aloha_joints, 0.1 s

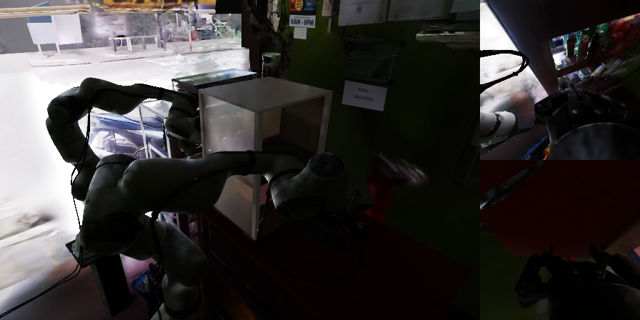R joints -4 -38 -43 -136 -6 129 -40, 348 -657 96, 50 0 -87, 2 100 1, 87. L joints -37 -12 -7 -126 47 91 68, 430 165 82, 33 72 -61, 87 -48 -10, 0. Camera -330 -889 677, 64 61 -46, 69 -72 0
[-0.640, -0.212, -0.126, -2.195, 0.822, 1.585, 1.195, 0.00, -0.062, -0.662, -0.748, -2.375, -0.101, 2.244, -0.697, 1.00]

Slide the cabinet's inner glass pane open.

[-0.631, -0.064, -0.181, -2.164, 0.986, 1.415, 0.984, 0.00, -0.062, -0.662, -0.748, -2.375, -0.101, 2.244, -0.697, 1.00]
